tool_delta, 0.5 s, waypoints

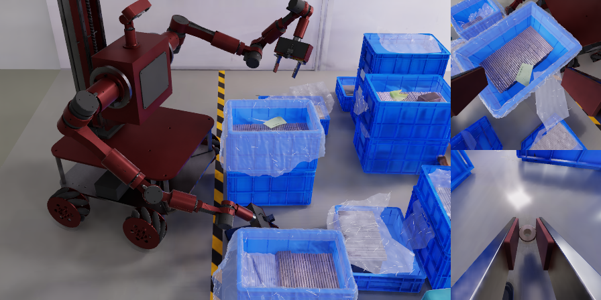R 221 1417 1456, 74 65 18, 23 1 -97, 19. L 269 893 1930, -34 83 -45, -78 1 62, 92. Camera 1463, 0 56 83, 100 0 0

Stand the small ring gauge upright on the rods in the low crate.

R604542391491500507481 L502499502500500500500
